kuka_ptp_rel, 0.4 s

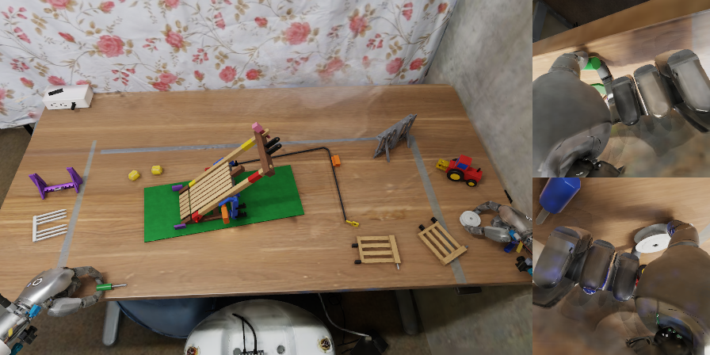R joints -73 -36 34 -66 -31 27 19, 454 -607 9, 35 36 -86, -73 68 -1, 43, tips -48 -139 241, -46 -194 242, -19 -147 138, 2 -149 134, 22 -157 126. L joints 95 39 -26 -81 31 -49 -6, 328 385 10, 11 -51 -85, 98 21 0, 12, tips -68 158 223, -68 179 224, -35 155 127, -17 158 124, 2 165 116. Camera 33 -8 896, 56 -3 -83, -6 -100 0

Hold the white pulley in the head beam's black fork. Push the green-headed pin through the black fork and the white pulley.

R: PTP_REL {A1 -1.64, A2 0.42, A3 1.79, A4 -4.82, A5 1.30, A6 -2.44, A7 3.02}
R: GRIP(0.0)
L: PTP_REL {A1 3.02, A2 0.34, A3 -2.50, A4 -4.68, A5 -3.67, A6 2.08, A7 -3.07}
L: GRIP(0.0)
